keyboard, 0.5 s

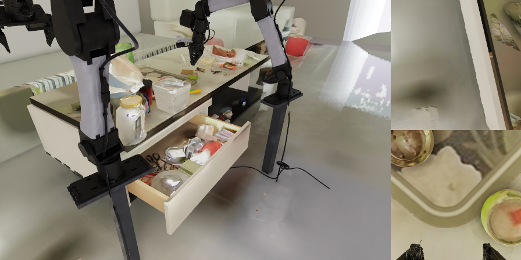R -12 356 1189, -22 97 -2, -8 1 100, 34. L -440 154 667, -32 88 35, 74 1 67, 94. Camera 458, 0 53 85, 100 0 0

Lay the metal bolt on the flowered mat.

R> d89 f9 w99 k1 q26 x1
